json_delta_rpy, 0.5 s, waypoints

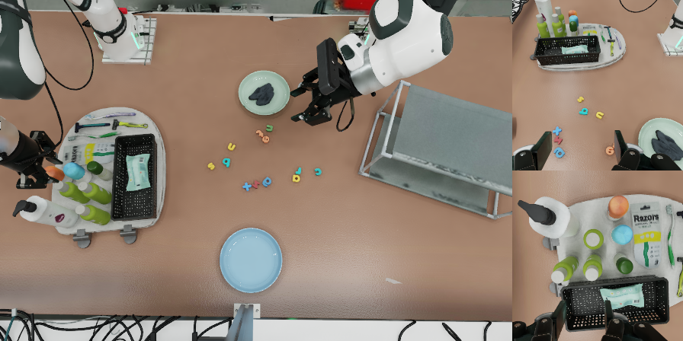R 638 -476 312, 0 0 -100, -100 1 0, 45. L 469 121 346, -1 -70 -71, -100 1 1, 70. Camera 882 21 1035, -33 0 -95, 0 100 1

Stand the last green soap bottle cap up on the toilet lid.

{"done": true}
